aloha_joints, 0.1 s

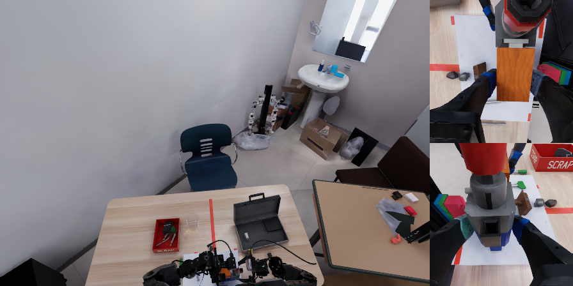R joints 18 49 -68 62 -5 35 56, 166 -82 99, 0 95 -32, 100 0 -1, 44. L joints -34 -27 74 110 -39 -16 72, 165 -21 130, 1 -35 -94, -100 -2 0, 38. Camera -103 26 1256, 70 -5 -71, -8 -100 -1
[-0.589, -0.472, 1.285, 1.919, -0.685, -0.273, 1.259, 0.40, 0.308, 0.857, -1.182, 1.085, -0.089, 0.606, 0.983, 0.47]

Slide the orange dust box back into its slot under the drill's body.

[-0.543, -0.459, 1.259, 1.893, -0.645, -0.306, 1.270, 0.21, 0.308, 0.857, -1.182, 1.085, -0.089, 0.606, 0.982, 0.32]
